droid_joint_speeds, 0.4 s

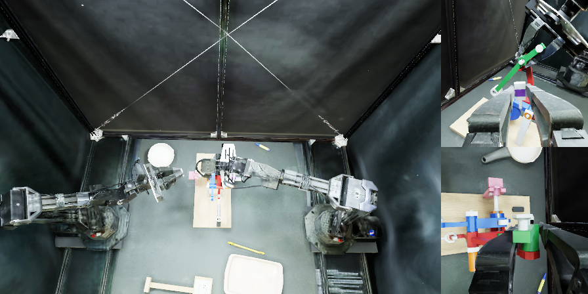R joints -17 6 -2 -17 49 -15, 192 13 252, 38 51 -77, 90 -1 43, 20. L joints 21 -31 67 -9 -38 -5, 149 143 264, 43 -90 2, -88 -42 23, 13. Camera -218 11 1249, 43 -1 -90, 2 -100 2

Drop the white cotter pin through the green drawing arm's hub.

[0.00, 0.01, -0.01, 0.00, 0.01, 0.00, 1.00, 0.00, 0.00, 0.00, 0.00, 0.00, 0.00, 1.00]
